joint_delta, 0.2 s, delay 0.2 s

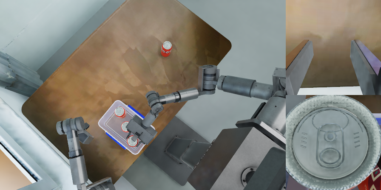R joints 142 -100 -142 -66 60 71 -38, 367 166 135, 1 67 -74, 100 0 1, 65. L joints -144 -85 143 -58 -46 98 49, 599 298 151, -10 0 -100, -99 -3 10, 33. Camera 337 107 1316, 13 -15 -98, -78 -63 0

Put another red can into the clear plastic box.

R479503488529503471474465 L499497500498499500499499
